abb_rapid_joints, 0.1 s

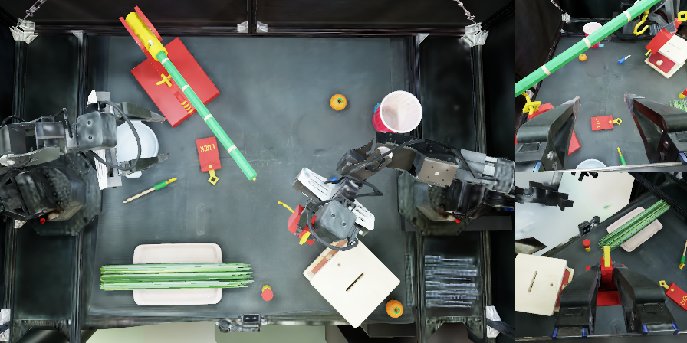R joints -15 -15 23 55 67 -87, -73 -97 287, -66 47 -59, 57 82 3, 12. L joints 24 -42 35 -22 38 26, 94 155 342, 13 -86 -50, -99 -14 -1, 56. Camera -6 4 1005, 6 -2 -100, 0 -100 2
T_ROB_R: MoveAbsJ [-14.6,-14.7,23.4,55.2,66.8,-86.7], vmax, fine, tool0;
T_ROB_R: g_MoveTo 11.7;
T_ROB_L: MoveAbsJ [24.3,-41.9,35.3,-22.1,37.7,26.0], vmax, fine, tool0;
T_ROB_L: g_MoveTo 55.9;

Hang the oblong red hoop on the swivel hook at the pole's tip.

T_ROB_R: MoveAbsJ [-19.0,-13.0,23.1,64.1,65.2,-84.3], vmax, fine, tool0;
T_ROB_R: g_MoveTo 0.0;
T_ROB_L: g_MoveTo 56.3;
